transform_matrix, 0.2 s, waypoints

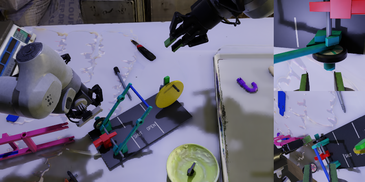R 622 18 279, -9 70 -70, 6 -70 -71, 23. L 498 272 94, 16 -23 -96, -60 75 -28, 34. Camera -8 13 846, 62 13 -78, 9 -99 -9
right matrix: 0.994 0.058 -0.091 0.622 0.105 -0.703 0.703 0.018 -0.024 -0.709 -0.705 0.279; gripper: 0.023
left matrix: -0.786 -0.597 0.158 0.498 -0.618 0.753 -0.226 0.272 0.015 -0.275 -0.961 0.094; gripper: 0.034

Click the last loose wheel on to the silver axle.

right matrix: 0.994 0.058 -0.091 0.622 0.105 -0.703 0.703 0.018 -0.023 -0.709 -0.705 0.279; gripper: 0.024
left matrix: -0.792 -0.590 0.159 0.493 -0.611 0.765 -0.202 0.280 -0.003 -0.257 -0.966 0.096; gripper: 0.033
